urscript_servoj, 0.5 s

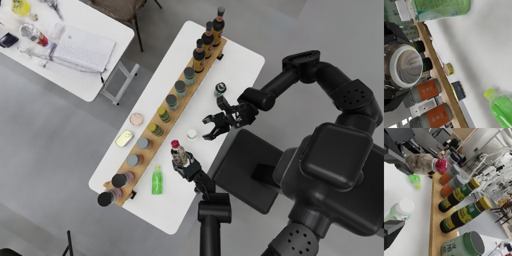R joints -34 -43 64 -126 -94 10 -38, 411 48 250, 60 67 -44, 40 -73 -56, 90. L joints -59 77 -98 -131 -120 -8 -44, 442 214 207, 88 -21 -42, 36 87 32, 65. Camera 397 176 1124, 7 -12 -99, -86 -51 0
servoj([-0.6009, -0.7563, 1.1224, -2.1921, -1.6414, 0.1678, -0.6581]) # right
rq_move(40) # right
servoj([-1.0356, 1.3451, -1.7135, -2.2947, -2.0941, -0.1481, -0.7626]) # left
rq_move(99) # left

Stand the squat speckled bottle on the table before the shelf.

servoj([-0.6834, -0.6535, 1.1002, -2.1172, -1.7635, 0.2294, -0.6162]) # right
rq_move(39) # right
servoj([-1.0189, 1.2358, -1.7212, -2.2984, -2.2119, -0.1468, -0.8545]) # left
rq_move(155) # left
